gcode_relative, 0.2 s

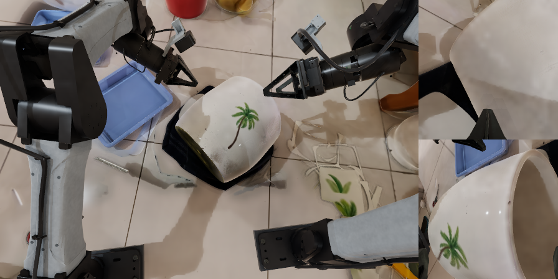R 329 -193 253, 10 77 -63, 39 -61 -69, 98. L 419 -15 169, -33 -81 -48, -85 4 52, 0. Camera 115 -1 621, 30 -9 -95, -11 -99 6

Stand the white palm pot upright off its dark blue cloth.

T1 G91 G1 X0.1 Y0.8 Z-1.7 A0.7 B-0.1 C0.1 S98.2
T2 G91 G1 X-0.7 Y-3.9 Z-3.9 A-0.9 B0.0 C-0.6 S0.0
